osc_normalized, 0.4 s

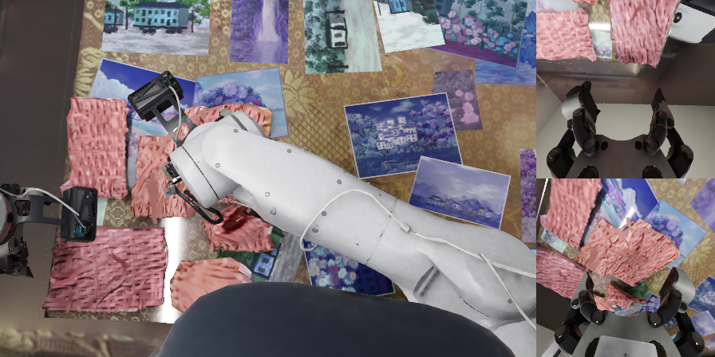R 400 179 105, 25 28 -93, 74 -67 0, 119. L 215 377 155, 0 0 -100, -97 -22 0, 93. Camera 179 28 1029, 21 4 -98, 20 -98 0

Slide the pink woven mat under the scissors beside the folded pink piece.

[0.001, 0.004, 0.164, 0.000, 0.000, 0.000, -0.95, 0.000, 0.000, 0.000, 0.000, 0.000, 0.000, -0.54]
